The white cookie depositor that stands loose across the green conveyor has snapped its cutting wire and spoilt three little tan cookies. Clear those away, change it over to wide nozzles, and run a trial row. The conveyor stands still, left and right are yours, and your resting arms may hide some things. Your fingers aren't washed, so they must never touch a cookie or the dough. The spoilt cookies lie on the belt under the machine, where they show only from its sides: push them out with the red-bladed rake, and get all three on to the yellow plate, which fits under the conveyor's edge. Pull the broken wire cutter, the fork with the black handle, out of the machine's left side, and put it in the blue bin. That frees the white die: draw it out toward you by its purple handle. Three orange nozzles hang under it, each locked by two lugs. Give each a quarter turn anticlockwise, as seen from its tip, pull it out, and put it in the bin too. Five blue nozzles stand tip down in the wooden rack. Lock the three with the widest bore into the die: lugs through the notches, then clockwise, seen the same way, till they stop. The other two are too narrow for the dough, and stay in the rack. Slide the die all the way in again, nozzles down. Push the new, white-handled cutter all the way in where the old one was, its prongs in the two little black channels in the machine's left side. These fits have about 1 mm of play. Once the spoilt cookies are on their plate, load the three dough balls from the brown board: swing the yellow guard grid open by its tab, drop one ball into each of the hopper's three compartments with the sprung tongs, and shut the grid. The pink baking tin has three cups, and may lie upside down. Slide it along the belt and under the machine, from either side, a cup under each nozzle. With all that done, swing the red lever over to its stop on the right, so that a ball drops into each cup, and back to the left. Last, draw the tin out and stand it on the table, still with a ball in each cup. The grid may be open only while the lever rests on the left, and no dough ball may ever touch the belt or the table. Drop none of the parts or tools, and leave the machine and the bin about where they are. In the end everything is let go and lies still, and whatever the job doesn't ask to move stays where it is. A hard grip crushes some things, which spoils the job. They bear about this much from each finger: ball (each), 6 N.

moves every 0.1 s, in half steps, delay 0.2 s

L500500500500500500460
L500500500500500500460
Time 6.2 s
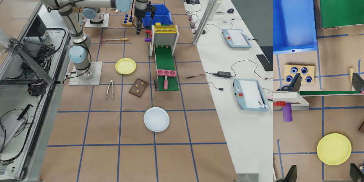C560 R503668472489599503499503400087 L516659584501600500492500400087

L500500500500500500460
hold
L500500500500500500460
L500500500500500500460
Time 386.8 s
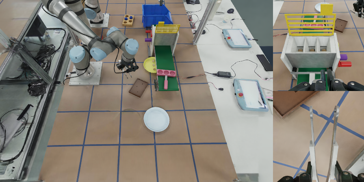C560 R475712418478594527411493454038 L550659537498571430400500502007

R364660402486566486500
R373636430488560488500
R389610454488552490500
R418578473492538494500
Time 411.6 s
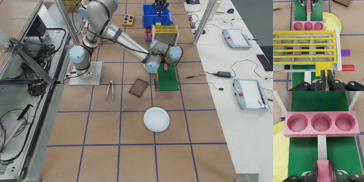C560 R559723445501587550600501497025 L546669515499593464400500502007

R496514524
R498508512
R498506504
R498504502
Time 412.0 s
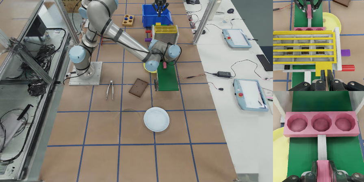C560 R559726451500587550600501498025 L546669515499593464400500502007

hold
hold
hold
hold
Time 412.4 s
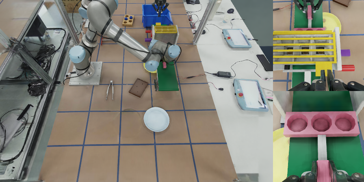C560 R558726452500586550600501498025 L546669515499593464400500502007

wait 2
R500500510 L500500500500500500526
R500500522 L500500500500500500526
R501500534 L500500500500500500526
R503500542502500498490 L500500500500500500526
R503498548 L500500500500500500517
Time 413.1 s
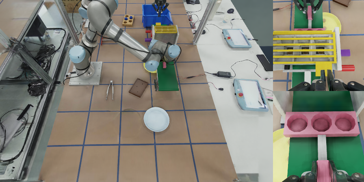C560 R558726453500586550600501498025 L546669515499593464400500502012

R503498550
R501498550
R501496550
R501496550
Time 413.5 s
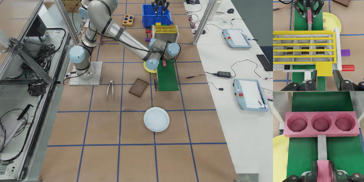C560 R559727457500586551600501498025 L546669515499593464400500502034

R501496548
R503496538
R503496536
R503496534
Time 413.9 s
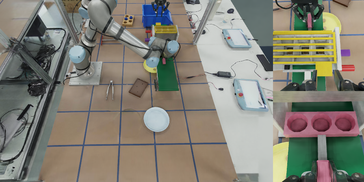C560 R559727464500586551600501498025 L546669515499593464400500502034

R501496532
R501498532
R501498530
R500498528
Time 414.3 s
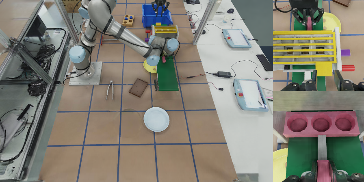C560 R559727468500586551600500498025 L546669515499593464400500502034

R500498526
R500498524
R500500522
R500500520
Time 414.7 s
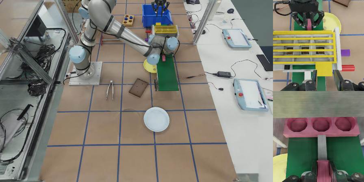C560 R559727471500586551600500498025 L546669515499593464400500502034

R502500518
R502500516
R500500514
R502500512
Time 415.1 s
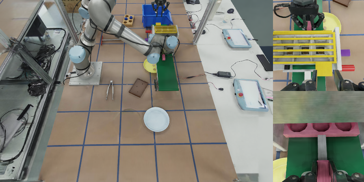C560 R559727473501586551600500498025 L546669515499593464400500502034

R502500512
R502500510
R502500510
R502500510
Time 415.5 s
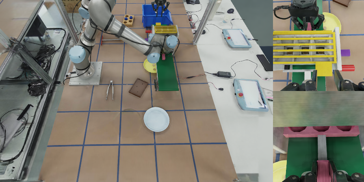C560 R559727475501586551600500498025 L546669515499593464400500502034

R502500510
R500500510
R500500510
R500500510
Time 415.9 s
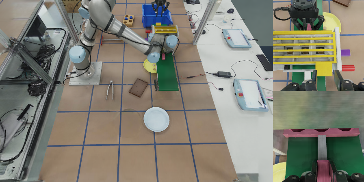C560 R559727476501586551600500498025 L546669515499593464400500502034

R500500508
R500500508
R500500508
R500500508
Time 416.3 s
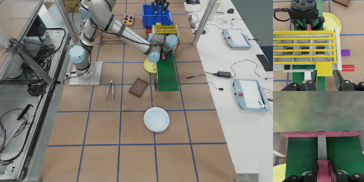C560 R559727477501586551600500498025 L546669515499593464400500502034

R500500506
R500500506
hold
hold
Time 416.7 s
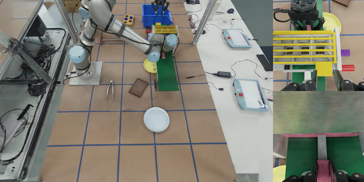C560 R559727478501586551600500498025 L546669515499593464400500502034

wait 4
L500502500502498500500
L496506498504492500500
L492512496508482500500
L486520494510470498500
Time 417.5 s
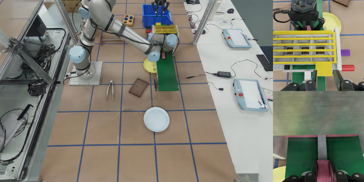C560 R559727478501586551600500498025 L546669515499593464400500502034

L478526492514460496500
L472532492514448494500
L468534493516440492500
L464534493514432490500
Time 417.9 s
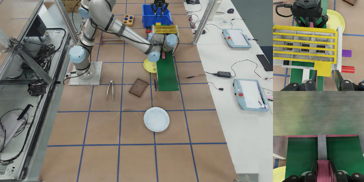C560 R559727478501586551600500498025 L544671514504595468400501491034

L460532495512426486500
L458530495508424484500
L456526497504424482500
L456522499500426480500
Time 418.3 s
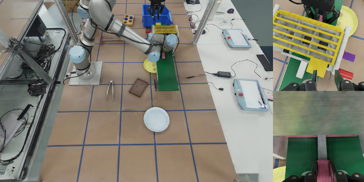C560 R559727478501586551600500498025 L540675514515596477407506465034

L458516503496432480500
L462512503494440480500
L468508505494450484500
L474506502494462488500
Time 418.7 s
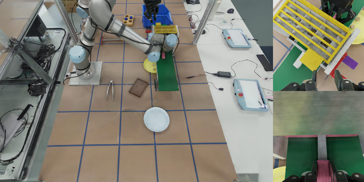C560 R559727478501586551600500498025 L536678513527595484421512441034

L484504502496476492500
L490502500498486494500
L494500500500494496500
hold
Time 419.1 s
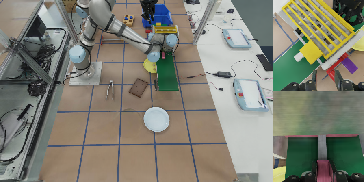C560 R559727478501586551600500498025 L532679514536592488435515425034

hold
L498502498500496498500
L494510496498488496500
L486518494494476492500
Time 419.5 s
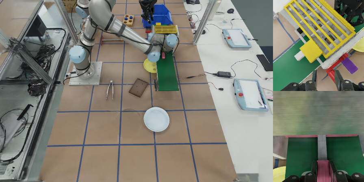C560 R559727478501586551600500498025 L532679514538592488437516424034

L476528492492464486500
L464536491486452480500
L452540493482442474500
L442542495475434468500
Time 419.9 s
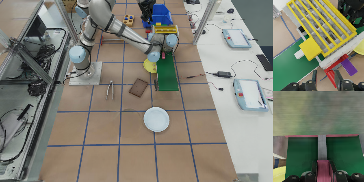C560 R559727478501586551600500498025 L530681513542590490445517418034

L436538499469432467500
L432532503467432467500
L434526507465438469500
L440518509470448473500
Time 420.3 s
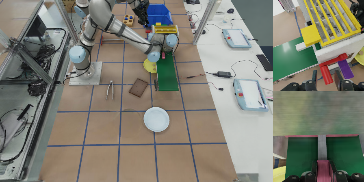C560 R559727478501586551600500498025 L524686513554584495470514406034

L454512509476462478500
L470508507484476486500
L482504504490486492500
L492502502494494496500
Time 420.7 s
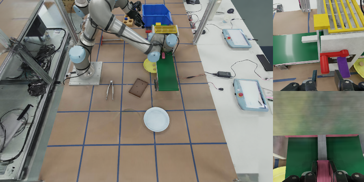C560 R559727478501586551600500498025 L516688514565576498494503400034

hold
hold
hold
hold
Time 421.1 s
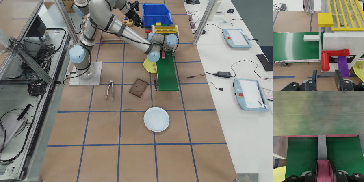C560 R559727478501586551600500498025 L515689514567574499498500400034

hold
L526528496
L572578493
L594606492
L584594493
L560570497
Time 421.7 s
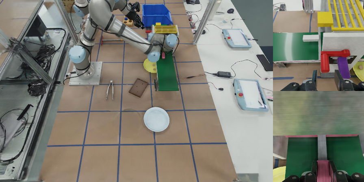C560 R559727478501586551600500498025 L518692514567574498498500400034

L534542499
L518522500
L510512500
L506506500
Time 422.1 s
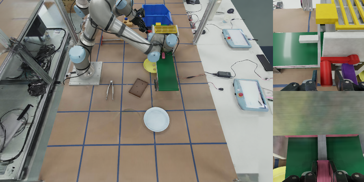C560 R559727478501586551600500498025 L525701513567574498498500400034

L502504500
hold
hold
hold
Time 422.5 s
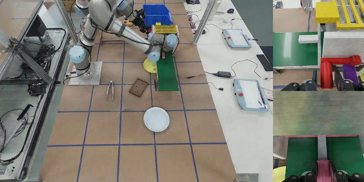C560 R559727478501586551600500498025 L527702513567574498498500400034

L498498500502498500484
L498498500502498500484
L498498500502500500484
hold
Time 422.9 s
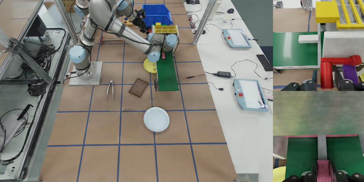C560 R559727478501586551600500498025 L527702513567574498498500400034

L500488498500500500492
L500478498
L500466494
L500458490
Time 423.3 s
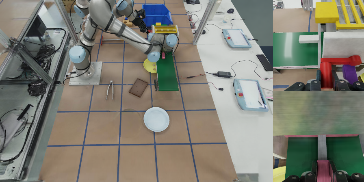C560 R559727478501586551600500498025 L527702513567574499498501400021

L500454484
L500454478
L500454474
L500456472
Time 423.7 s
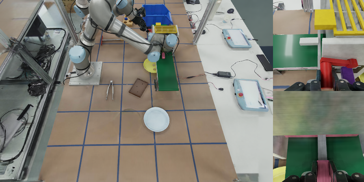C560 R559727478501586551600500498025 L527698512567575500499501400021

L499460468
L499464464
L499470460
L499474458
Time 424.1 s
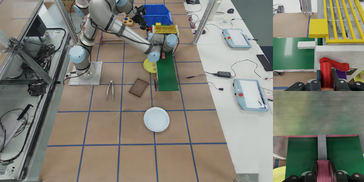C560 R559727478501586551600500498025 L527693509567574500499501400021

L499482456
L499486454
L499490452
L499494452
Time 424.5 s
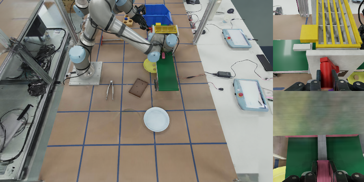C560 R559727478501586551600500498025 L526689504567574499499501400021

L499500452
L497504454
L497512454
L497518454
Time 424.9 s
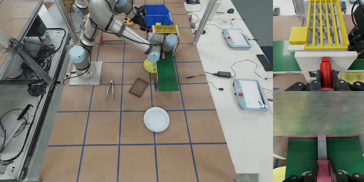C560 R559727478501586551600500498025 L526688499567574499499501400021

L497522454
L497524458
L497530460
L497534464
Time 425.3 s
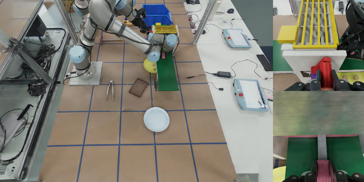C560 R559727478501586551600500498025 L526690493567574499499500400021

L497538466
L497542470
L498546476
L498550482
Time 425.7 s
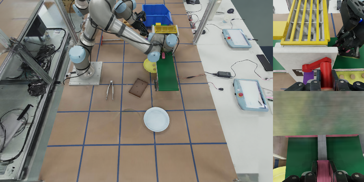C560 R559727478501586551600500498025 L526693489567574499499500400021

L498552486
L498552488
L500544494
L500536498
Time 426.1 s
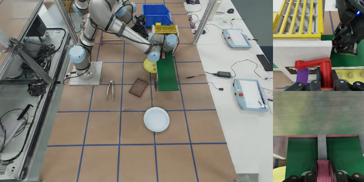C560 R559727478501586551600500498025 L526698486567574499498500400021

L500526500
L500516500
L500510502
L500508502
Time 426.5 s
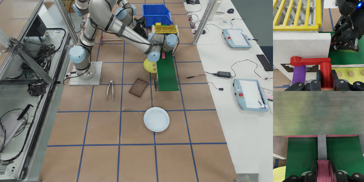C560 R559727478501586551600500498024 L526702485567574499498500400021

L500506502
L500506502
L498494502
L498482504
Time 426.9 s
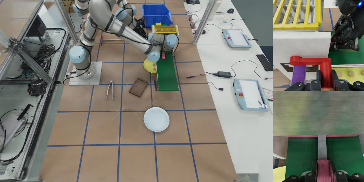C560 R559727478501586551600500498024 L526702485567574499498500400021

L498478504
L498466506
L500456508
L502454514
L502452518
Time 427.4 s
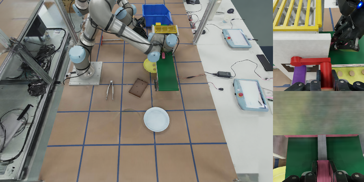C560 R559727478501586551600500498024 L526701486567574499498501400021

L502454524
L502456528
L503460534
L503464538
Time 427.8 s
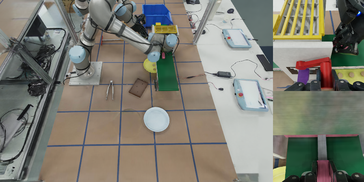C560 R559727478501586551600500498024 L526695487567574499498501400021

L503468542
L501472542
L501478546
L501482548
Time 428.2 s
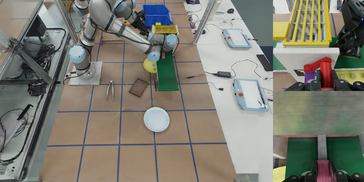C560 R559727478501586551600500498024 L526691491567574499498500400021

L501490550
L501496550
L501500552
L501504550
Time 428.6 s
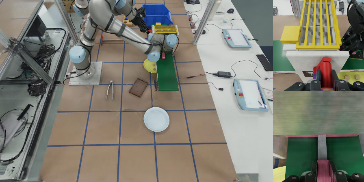C560 R559727478501586551600500498024 L526689497567574499498500400021

L501510548
L501514548
L501520544
L501524542
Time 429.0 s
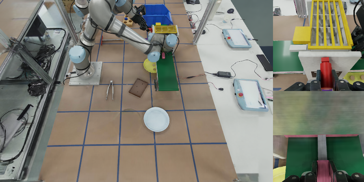C560 R559727478501586551600500498024 L526688502567574499498500400021

L501522532
L500524528
L500526524
L500528520
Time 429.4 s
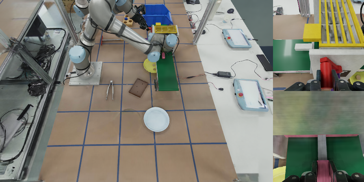C560 R559727478501586551600500498024 L526691507567574500499501400021

L500528518
L500526516
L500526514
L500520510
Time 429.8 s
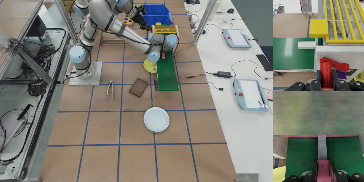C560 R559727478501586551600500498024 L526694510567574500499501400021

L500518506
L500516504
L500516504
L500516504
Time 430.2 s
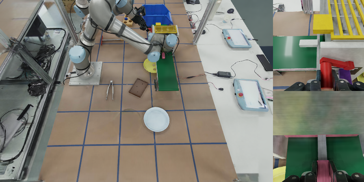C560 R559727478501586551600500498024 L526696512567574500499501400021

L500516502
L500512502
L500512500
L500510500
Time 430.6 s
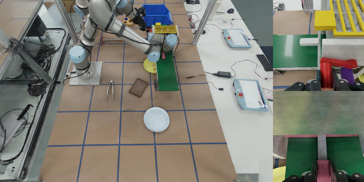C560 R559727478501586551600500498024 L526698513567574500499501400021

L500510500
L500508500
L500508498
L500508498
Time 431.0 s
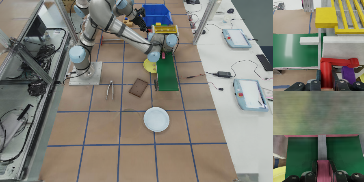C560 R559727478501586551600500498024 L526700513567574500499501400021

L500508498
L500508498
L500508498
L500506498
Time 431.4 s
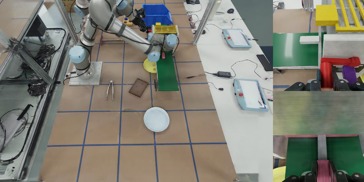C560 R559727478501586551600500498024 L526701513567574500499501400021

L500506498
L500506498
L500506498
L500506498
